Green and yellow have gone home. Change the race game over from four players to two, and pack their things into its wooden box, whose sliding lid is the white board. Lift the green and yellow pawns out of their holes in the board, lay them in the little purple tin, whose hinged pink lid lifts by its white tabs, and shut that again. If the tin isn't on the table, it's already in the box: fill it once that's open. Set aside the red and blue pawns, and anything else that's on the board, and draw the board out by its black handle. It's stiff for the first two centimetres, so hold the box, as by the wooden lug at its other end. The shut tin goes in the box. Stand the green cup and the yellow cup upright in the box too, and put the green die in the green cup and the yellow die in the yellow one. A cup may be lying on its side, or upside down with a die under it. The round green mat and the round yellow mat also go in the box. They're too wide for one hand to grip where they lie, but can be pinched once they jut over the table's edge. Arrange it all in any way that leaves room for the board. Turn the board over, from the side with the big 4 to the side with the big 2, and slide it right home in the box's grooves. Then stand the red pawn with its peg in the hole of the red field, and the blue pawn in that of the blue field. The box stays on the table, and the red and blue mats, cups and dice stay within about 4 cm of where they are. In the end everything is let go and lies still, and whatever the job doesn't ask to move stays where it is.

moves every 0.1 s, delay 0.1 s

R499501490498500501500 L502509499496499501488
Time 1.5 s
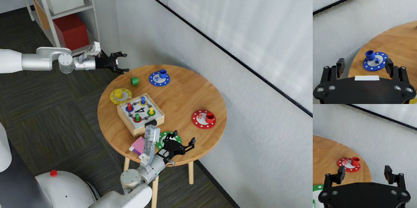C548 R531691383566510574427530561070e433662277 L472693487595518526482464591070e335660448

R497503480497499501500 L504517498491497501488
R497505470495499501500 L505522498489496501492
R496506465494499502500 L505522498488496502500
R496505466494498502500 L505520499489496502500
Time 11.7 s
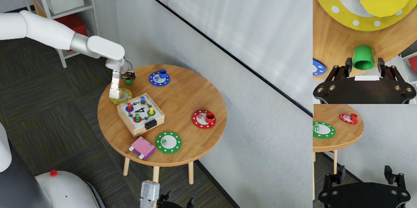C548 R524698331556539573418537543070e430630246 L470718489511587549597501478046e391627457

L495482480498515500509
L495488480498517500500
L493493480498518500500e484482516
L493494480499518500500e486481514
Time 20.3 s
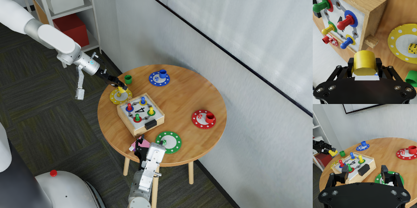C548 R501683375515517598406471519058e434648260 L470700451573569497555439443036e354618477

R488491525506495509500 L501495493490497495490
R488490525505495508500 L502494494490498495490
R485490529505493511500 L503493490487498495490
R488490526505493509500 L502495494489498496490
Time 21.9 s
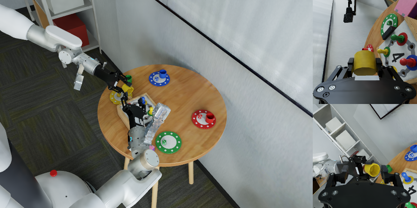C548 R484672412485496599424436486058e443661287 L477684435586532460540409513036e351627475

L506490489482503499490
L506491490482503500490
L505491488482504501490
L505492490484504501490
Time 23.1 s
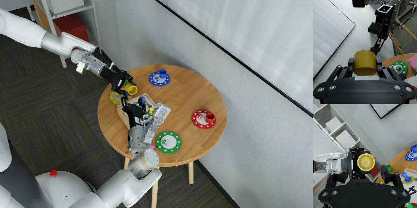C548 R484672413485496599424436486058e443661288 L482673424579504438545428553036e361634470

L501499496494503501490
hold
L500503500
L499502500
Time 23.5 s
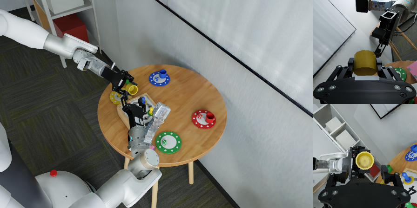C548 R484672413485496599424436486058e443661288 L483672423577501436547432556036e363635469

L499502499
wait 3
R499499506
R498499513
R497498515
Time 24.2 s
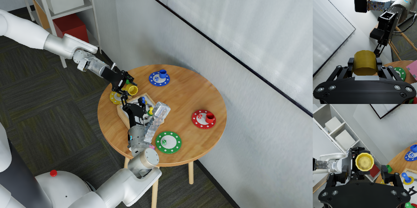C548 R484672414485497599424436486058e443661289 L483672423577501436548432556036e363635469

R498499513
R498499511
R499499508
R499499506
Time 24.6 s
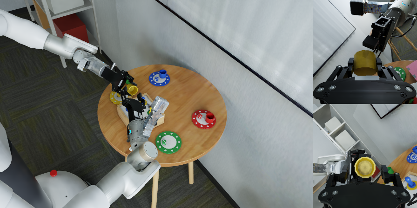C548 R483672419485496599424436486058e443662293 L483672423577501436548432556036e363635469

R499500506
R498500507
R499499508
R500499506
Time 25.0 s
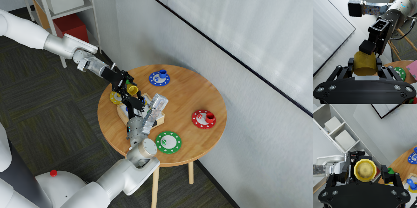C548 R483672422485496599424436486058e444662295 L483672423577501436548432556036e363635469

R500499502500500500466
R500500500500500500466
R500500500500500500478
R500500500500500500488
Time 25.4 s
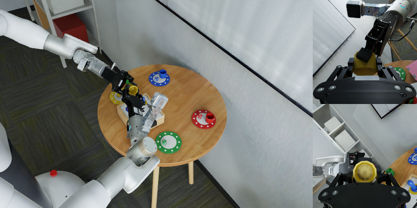C548 R483671423485496599424436486037e444663296 L483672423577501436548432556036e363635469

R500500500500500500488
R500500500500500500488
R500500500
R500500500
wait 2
L500500500500500500518
L500500500500500500518
L500500500500500500513
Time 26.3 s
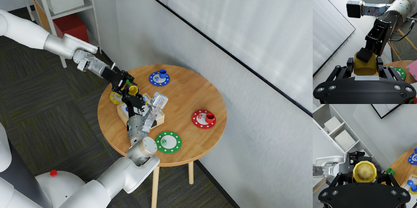C548 R483672423485496599424436486037e444663296 L483672423577501436548432556044e363635469

hold
hold
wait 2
L493500506
L487500510
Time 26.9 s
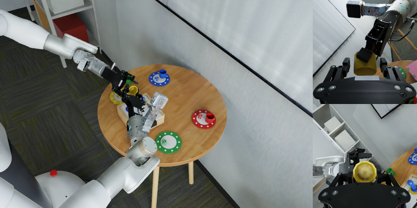C548 R483672423485497599424436486037e444663296 L482672423577501436548432556052e362635469

L486501512
L492501506
L493501505
L492501505
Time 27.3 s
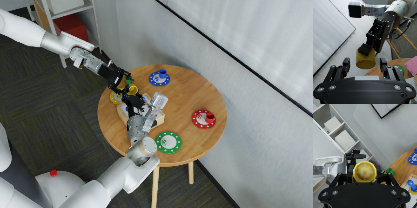C548 R483672423485497599424436486037e444663296 L478672427577501436547432556052e359633471

L492501506
L493501505
L494501505
L493501505
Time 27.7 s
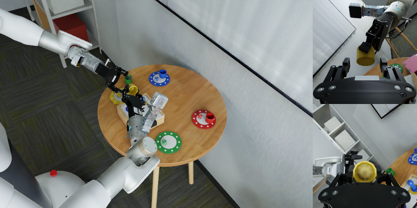C548 R483672423485497599424436486037e444663296 L476672429577501436547432556052e357633472

L493501504
L496501503
L498501501
hold
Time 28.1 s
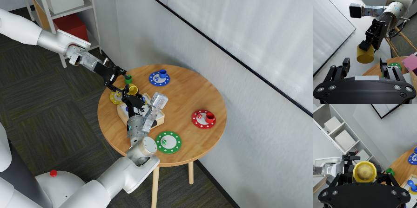C548 R483672423485497599424436486037e444662295 L474672430577501436547432556052e355632472

hold
R506504488497502499490 L494504509503496502500
R513508477495504498490 L489507517505493504500
R521515477491507497490 L483508524506490506500
R525520484488509496490 L481509527507489507500
R517513491492506497490 L485506519506493505500
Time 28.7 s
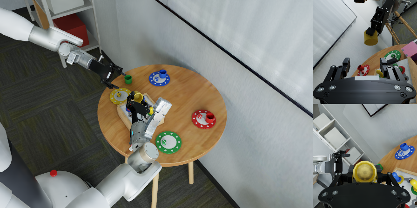C548 R489676417492507599422438498037e444661290 L469675438583511446546431556052e347628474

R517513491491506497490 L485507518506493506500
R523519490487507496490 L483509524507490507500
R518513491491505497490 L486506520505492505500
R519511492491505497490 L486506518506492505500
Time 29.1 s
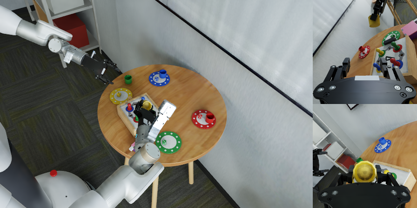C548 R497683413502522597420442515037e445660287 L463679448588523458545430556052e337622476

R523516490488507496490 L482509525508490507500
R519510492491505496490 L485506520505493506500
R518511493490505497490 L486506519505493506500
R524517491487506496490 L483508525507490507500
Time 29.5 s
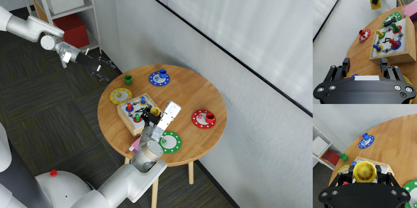C548 R505689409511537592419449530037e446658287 L457682457589534472545429555052e330618476

R517511493491504497490 L486505520506493505500
R518513492490504497490 L487505518506493505500
R523518490486505497490 L483508525508491508500
R518512494490504498490 L486505520506493506500
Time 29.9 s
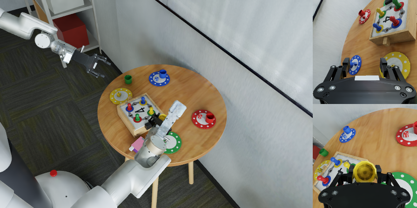C548 R513696405520552583420460544037e449657289 L451686466588545487545429554052e324614475

R518511495490504498490 L487504520506493505500
R522519491486505497490 L483508525507491508500
R518512494490503498490 L487505520505493506500
R517512495490503499490 L488504519506493505500
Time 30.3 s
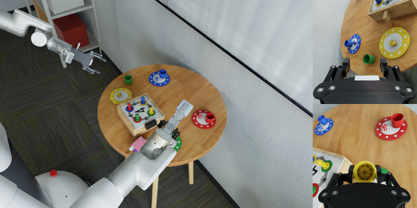C548 R522703402527564572422471555037e452655293 L444689476584555502546428553052e320611475

R523517491486504498490 L483507526508491508500
R518512495490503498490 L487505520505493506500
R519512495489503499490 L491503516504495504500
R523519491485504500490 L489504517505494505500
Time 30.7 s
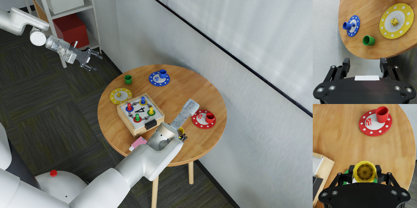C548 R530709398531575559424482563037e456653300 L439692484578561515547428552052e319609474

R518511495490503499490 L492503512504496504500
R515509496492502499490 L498500503
R515513494490502500490
R514511495491502500490
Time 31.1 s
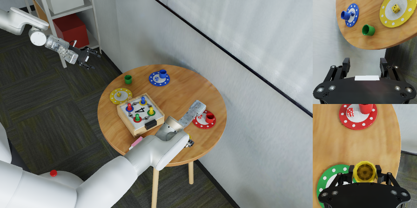C548 R537715395534583544427494568037e460649308 L436693488574564521547429551052e318609474

R511508497493501500490
R507506498495501500490
R503506500
R501507500
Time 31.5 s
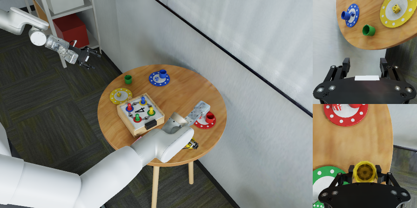C548 R541718394535586536428500570037e462646314 L436693488574564521547428551052e318609474

R500508499e502497501
R500508500e503496501
R502508498
R502508497
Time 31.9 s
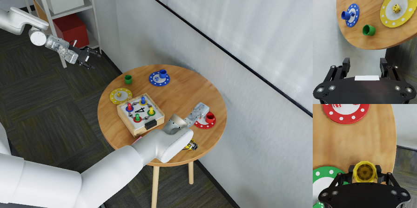C548 R541721394535587536428500570037e463645316 L436693488574564521547428551052e318609474

R500504500
R499501501500500500514
R500500501500500500514
R500500501500500500511
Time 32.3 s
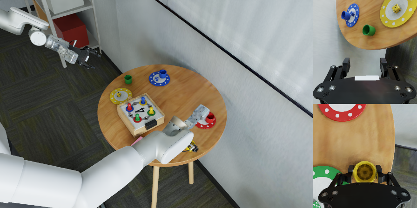C548 R541723393535587535429500570043e463645316 L436693488574564521547428551052e318609474

hold
hold
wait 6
R497489498
R494477497
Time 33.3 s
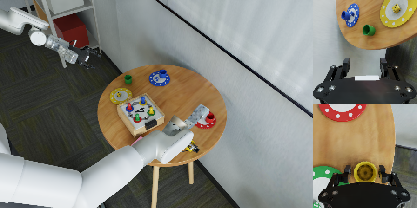C548 R541722394535587535429500570050e462645315 L436693488574564521547428551052e318609474

R478471502500496500484
R462471507500492501484
R454471512500491501490
R454471511500491500500
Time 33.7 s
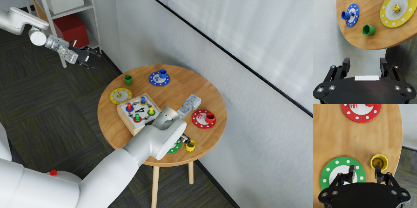C548 R530710395532587537424500565035e462647308 L436693488574564521547428551052e318609474

R453472513501490500500e498502484
R453473512500491500500e506491483
R461478509499492499500
R469479509500492499500
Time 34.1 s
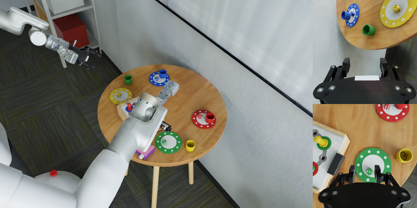C548 R511699401526588541417499555034e461647302 L436693488574564521547428551052e318609474

R470482507500493500500e510485493
R483489503499496499500
R484494509499495498500
R476497517500492500500
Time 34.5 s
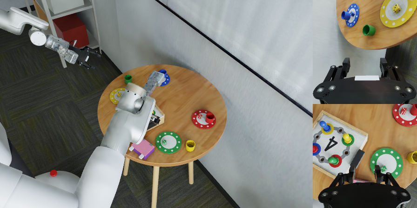C548 R501693404523588542412500548034e464643301 L436693488574564521547428551052e318609474

R468497524500490501500e510486510
R482498513500494500500e511482504
R489503514500494498500
R486510520500493499500
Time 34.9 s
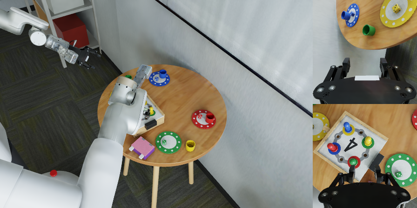C548 R492693412518587545408500538034e466640304 L436693488574564521547428551052e318609474

R478513528500491500500
R486508517500494500500e509483513
R488507516500495500500e510480513
R493508516499494498500
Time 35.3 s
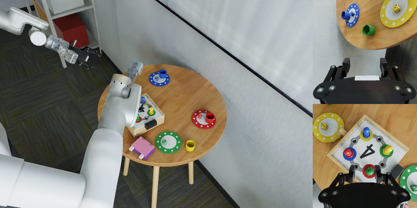C548 R485697421513587548404499529034e468637310 L436693488574564521547428551052e318609474

R488509518500494499500
R489507515500495500500
R491507511500496500500e503490512
R494505509e504488510
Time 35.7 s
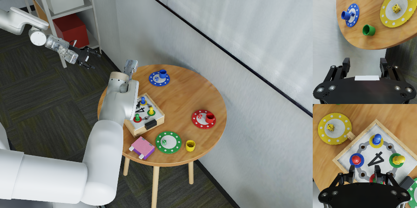C548 R481700427510587549402500522034e469634316 L436693488574564521547428551052e318609474

R496504506499498500500
R497503506500498500500
R497503506500498500500
R496503505500498500500
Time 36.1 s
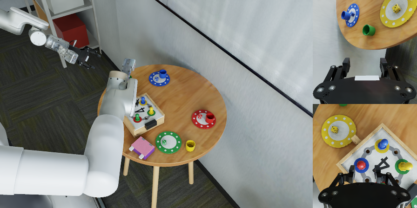C548 R479701430509587549402500519034e470631319 L436693488574564521547428551052e318609474

R496503506500498500500
R496503505e502492506
R498501502e503492504
hold
